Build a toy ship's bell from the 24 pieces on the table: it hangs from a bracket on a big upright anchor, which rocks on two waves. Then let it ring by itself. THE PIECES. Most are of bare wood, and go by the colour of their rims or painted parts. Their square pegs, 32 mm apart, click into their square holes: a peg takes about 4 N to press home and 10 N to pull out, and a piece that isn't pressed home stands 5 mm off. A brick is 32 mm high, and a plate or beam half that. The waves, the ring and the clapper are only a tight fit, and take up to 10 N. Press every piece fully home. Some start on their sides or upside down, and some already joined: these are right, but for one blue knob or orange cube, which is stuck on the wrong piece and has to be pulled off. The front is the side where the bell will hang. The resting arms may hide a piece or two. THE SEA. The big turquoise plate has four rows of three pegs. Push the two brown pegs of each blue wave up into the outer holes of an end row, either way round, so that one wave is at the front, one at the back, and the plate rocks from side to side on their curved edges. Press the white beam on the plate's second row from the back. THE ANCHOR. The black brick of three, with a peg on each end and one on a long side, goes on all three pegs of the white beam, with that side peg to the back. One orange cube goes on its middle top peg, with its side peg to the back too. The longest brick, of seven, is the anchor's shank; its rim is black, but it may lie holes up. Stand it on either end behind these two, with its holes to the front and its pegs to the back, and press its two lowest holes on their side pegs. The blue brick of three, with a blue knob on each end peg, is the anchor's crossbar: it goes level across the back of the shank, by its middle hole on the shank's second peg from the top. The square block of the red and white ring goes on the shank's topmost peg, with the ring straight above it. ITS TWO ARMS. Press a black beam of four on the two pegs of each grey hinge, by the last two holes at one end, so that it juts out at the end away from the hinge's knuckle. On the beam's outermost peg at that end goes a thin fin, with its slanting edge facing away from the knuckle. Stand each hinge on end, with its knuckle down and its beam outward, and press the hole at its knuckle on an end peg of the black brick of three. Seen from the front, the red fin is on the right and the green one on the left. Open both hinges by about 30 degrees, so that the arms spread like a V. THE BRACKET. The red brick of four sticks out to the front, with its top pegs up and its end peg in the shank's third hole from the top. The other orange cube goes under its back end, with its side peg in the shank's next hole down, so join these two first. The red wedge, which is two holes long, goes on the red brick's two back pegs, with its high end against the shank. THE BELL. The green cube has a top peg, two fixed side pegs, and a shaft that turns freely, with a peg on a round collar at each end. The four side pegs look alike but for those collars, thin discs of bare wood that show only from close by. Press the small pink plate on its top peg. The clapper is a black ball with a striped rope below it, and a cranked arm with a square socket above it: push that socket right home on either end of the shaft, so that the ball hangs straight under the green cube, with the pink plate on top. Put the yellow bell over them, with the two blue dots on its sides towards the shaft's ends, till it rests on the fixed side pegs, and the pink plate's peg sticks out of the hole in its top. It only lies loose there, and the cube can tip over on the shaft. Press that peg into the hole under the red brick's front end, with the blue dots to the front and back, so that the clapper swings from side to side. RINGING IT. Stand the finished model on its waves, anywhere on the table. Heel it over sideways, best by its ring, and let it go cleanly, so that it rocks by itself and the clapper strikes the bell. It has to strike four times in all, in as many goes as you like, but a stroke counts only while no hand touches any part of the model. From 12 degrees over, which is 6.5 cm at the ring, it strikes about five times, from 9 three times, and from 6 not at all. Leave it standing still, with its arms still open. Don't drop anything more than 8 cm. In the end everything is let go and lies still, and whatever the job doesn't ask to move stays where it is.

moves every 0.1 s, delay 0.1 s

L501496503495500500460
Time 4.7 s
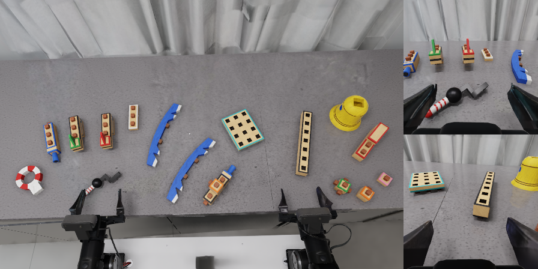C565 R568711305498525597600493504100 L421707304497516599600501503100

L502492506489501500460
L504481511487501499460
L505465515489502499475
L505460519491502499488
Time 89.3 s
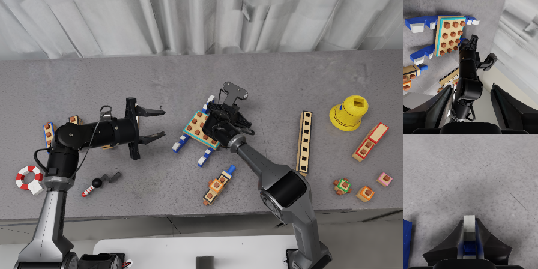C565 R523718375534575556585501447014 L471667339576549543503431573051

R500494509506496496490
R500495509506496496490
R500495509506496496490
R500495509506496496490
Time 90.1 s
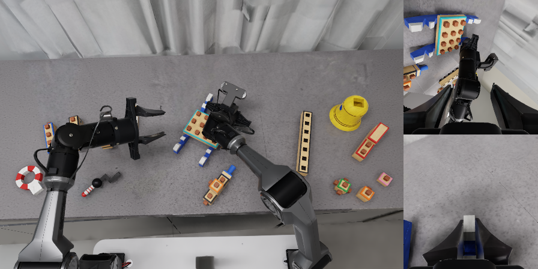C565 R522717377533572561587502451014 L471667339576549543503431573051

R503500501
R503500500
R502500500
R502501500
R502500500
hold
R501500500500500499539
R501500500500500499539
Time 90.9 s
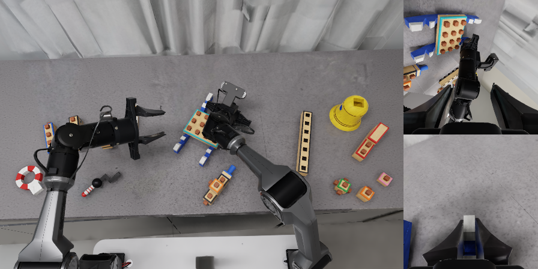C565 R523717377534571562587502451018 L471667339576549543503431573051

R501500500500500500530
R499499499500500500510
R498498499
R498498499
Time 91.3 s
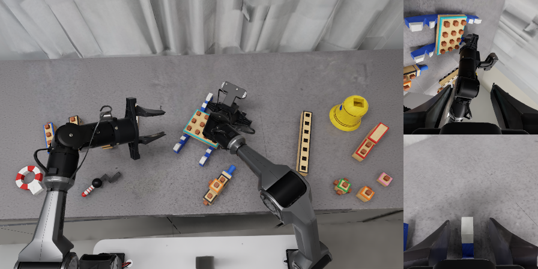C565 R523717377534570562587501451051 L471667339576549543503431573051

R498499499
R493489491 L504504494504505505510
R488480482 L508509488508510510510
R485472476 L511513484511514514505
R484466473501500502500 L512516481513516516500
R487467474 L511515480514516516500
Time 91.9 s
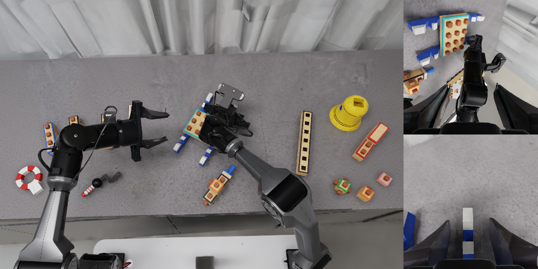C565 R520712372535570562587500451051 L474670336575552539515428568061

R492469476 L511514479515517517500
R497478484500501502500 L510513480516516517500
R500486490 L509513481516516517500
R500493496 L508514482515516517500
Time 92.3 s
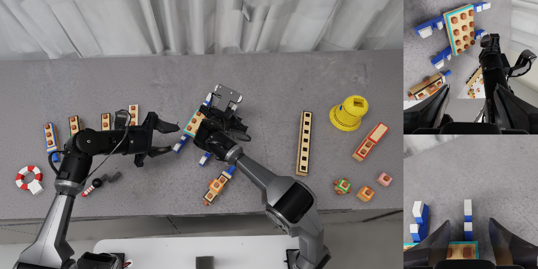C565 R518704366534570563587502450051 L478675330573560533538424554061

R500497498 L508514483515516517500
R505495497500501500500 L507514484516515517500
R510491495500502501500 L507514485516515517500
R521488492501504501500 L506513486517515517500
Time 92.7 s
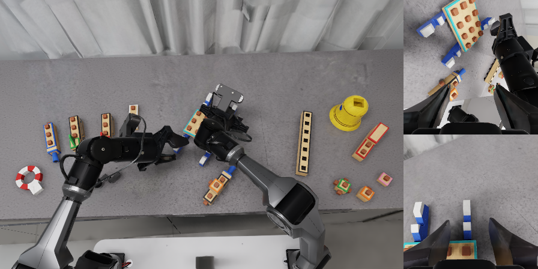C565 R518702365534570563586503450051 L483680324569567528558426536061

R530486492501506501500 L506513486517515517500
R536486492501507501500 L506513487517515517500
R538485492501507501500 L505512488518515517500
R538485492502507501500 L505512490518516517500
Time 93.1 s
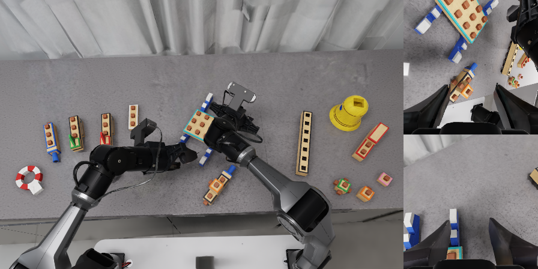C565 R527697363537569562584505445051 L487685317562574525573434515061

R538486492502507501500 L504511491519516516500
R538487492502508501500 L504511492519516516500
R538487493501508501500 L504511493520515517500
R538487493501507501500 L505510494520515517500
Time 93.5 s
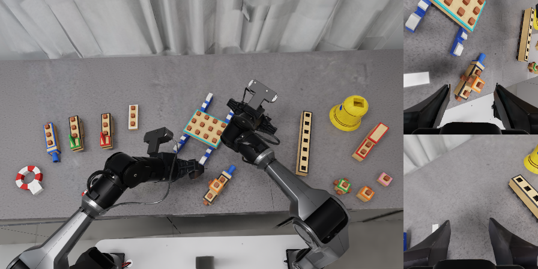C565 R540691361540569561579508439051 L491691311555580523583445493061

R537488493501507501500 L505510495520515516500
R524495495500504500500 L505509496520515516500
R511502498 L505510497521515516500
R502506501 L506511498521515516500
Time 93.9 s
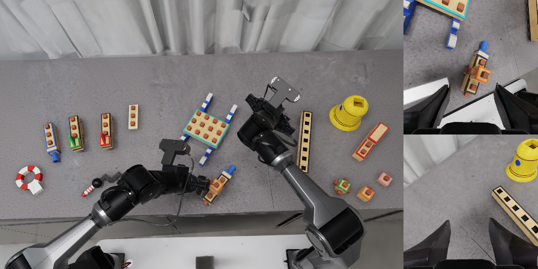C565 R551685359544568559573511433051 L494695305546585525588461471061

R499507502 L507511499521515516500
R499507503 L507510501521515515500
R499507503 L506507503520514514500
R498506502 L505504506518512511500
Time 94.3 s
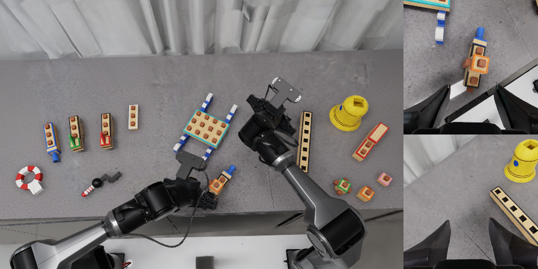C565 R551685358544568559573511433051 L497700299537588529586479453061

R498506502 L504502510516509509500
R498505502 L502502513514507507500
R498504502 L502502514513506506500
R498502502 L502501515513506505500
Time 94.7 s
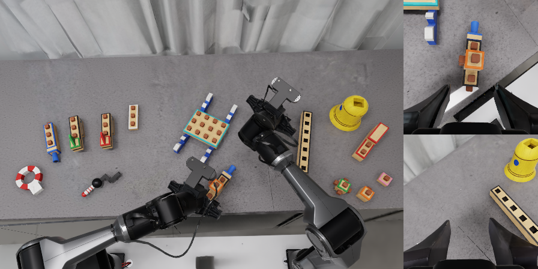C565 R551686358544568558574510433051 L499703297533589531583488445061

L503501515513506505500
L503501515514506505500
L502498515513505504500
L501495515512504503500
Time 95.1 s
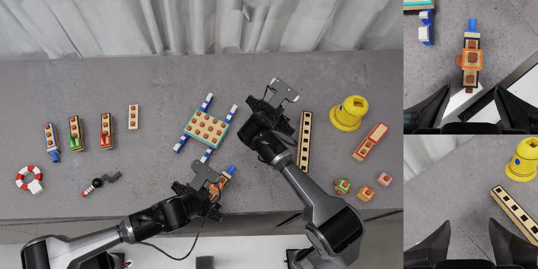C565 R551687359544568558574509433051 L500706297531589533581493442061

L500493515511504502500
L499492515510503502500
L499492516510503502500
L499492516511503502500
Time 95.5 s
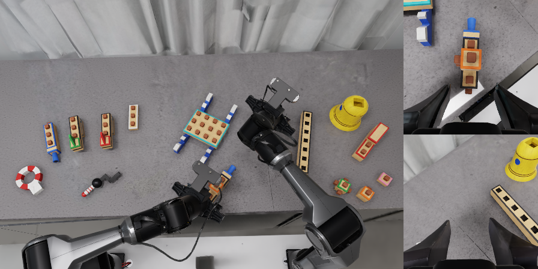C565 R551687359544568558574509433051 L500707297531589533581494441061

L499492515510503502500
L499494512508503502500
L499496508505502502500
L499497505504501501500
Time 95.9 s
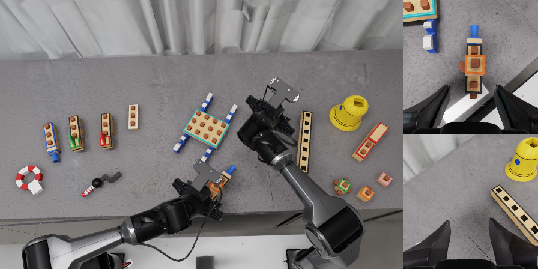C565 R551687359544568558574509433051 L500706299531587538579499439061

L500497503
L500498502
hold
hold
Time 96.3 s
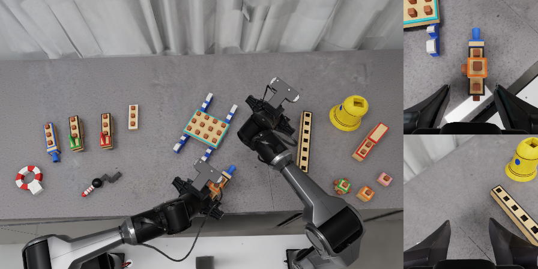C565 R551687359544568558574509433051 L500705300530586540579501438061

hold
L504508504
L509517508
L511525512
L509529512
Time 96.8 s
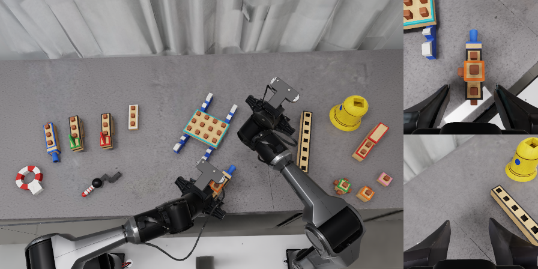C565 R551687359544568558574509433051 L502707301531586540578501438061

L504522510
L503518508
L502514507
L502514507
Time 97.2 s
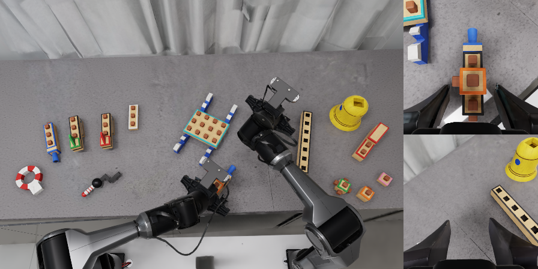C565 R551687359544568558574509433051 L505714304531586540578501437061

L501513506
L500511506
L499509505
L499509505
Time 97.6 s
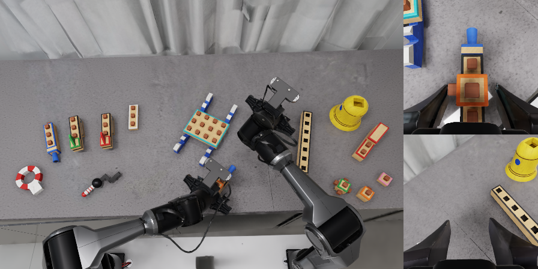C565 R551687359544568558574509433051 L506718306531586540578501437061

L499508504
L498507503
L497505503
L497503502
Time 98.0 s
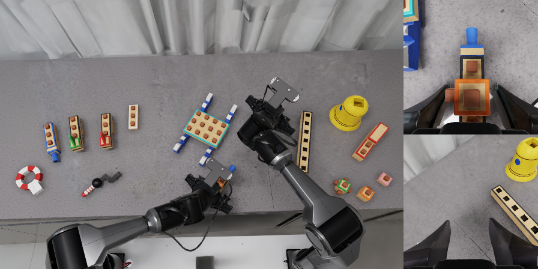C565 R551687359544568558574509433051 L507720307531586540578501437061

L496502502
L496501501
L496501501
L496501501499499500460
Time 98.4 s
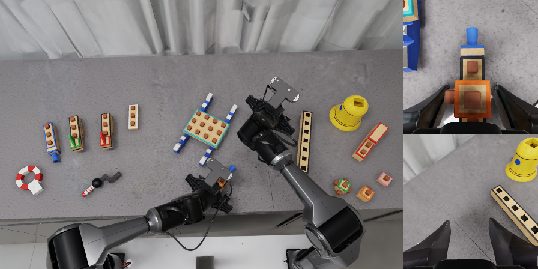C565 R551687359544568558574509433051 L507721307531586540578501437061

L497501501499499499460
L498500500499500499460
L498500499499500499460
L499500499499500500460
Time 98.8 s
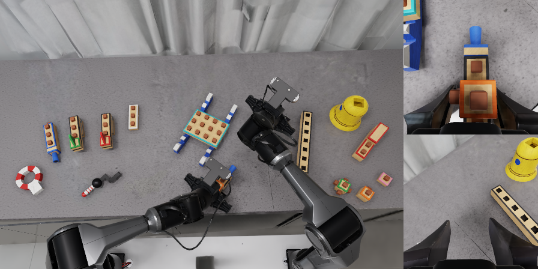C565 R551687359544568558574509433051 L507721308531586540579501438043

L499500499500500500460
hold
hold
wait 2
R493493493498497507482 L499489499
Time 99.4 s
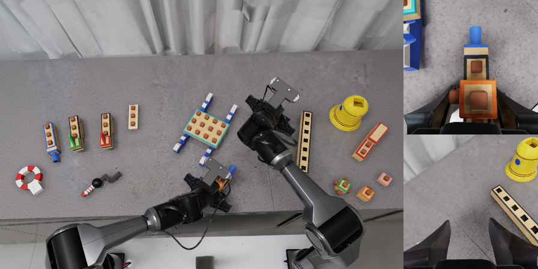C565 R551687359544568558574509433051 L506721307531586540578500438043

R486487486497494515482 L499477500500501500490
R480484480496492520491 L500475499502507499490
R479482478496491523500 L505474499504512496490
R478485478496491523500 L507481499507517493490
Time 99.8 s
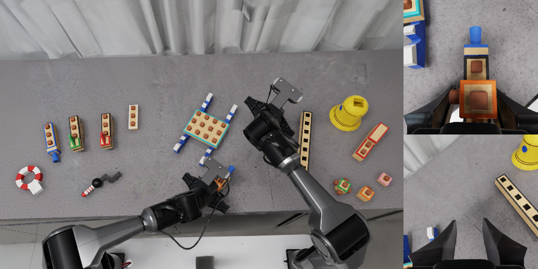C565 R546684354530576557576517437034 L505718307531587539576502435043

R476488478496490524500 L508487499509519492490
R473491479496490524500 L508489500511520491490
R471491480496489525500 L509488501512520490490
R469494481496489526500 L509485503514518490490
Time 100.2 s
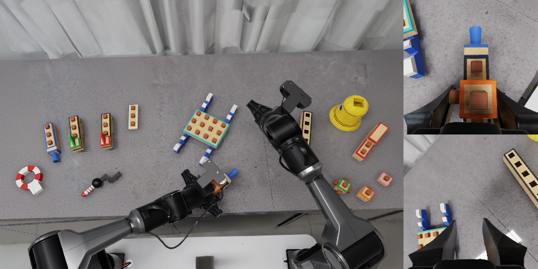C565 R541680346507585553575531441034 L504716306542583537561505421043

R468496481496489527500 L509482504516517489490
R466497481497489527500 L507480507518515489490
R465497482497489528500 L505478509520514488490
R464497482497490529500 L502476511521511489490
